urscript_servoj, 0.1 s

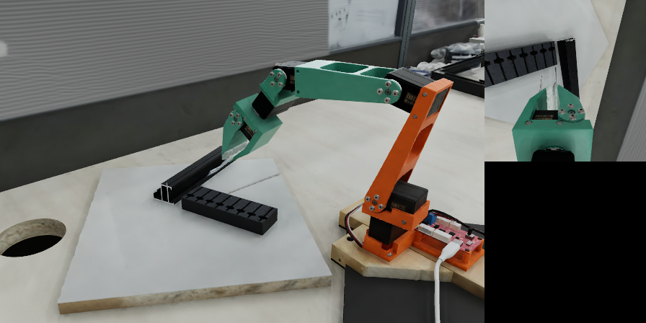R joints 29 -20 18 48 12, 188 -93 92, 53 -32 -78, 72 -33 62, 1. Camera 53 400 298, 22 -88 -42, -97 -23 -1
servoj([0.5144, -0.3543, 0.3159, 0.8341, 0.2015])
rq_move(252)

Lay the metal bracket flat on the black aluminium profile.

servoj([0.5504, -0.3892, 0.4863, 0.5384, 0.1928])
rq_move(255)
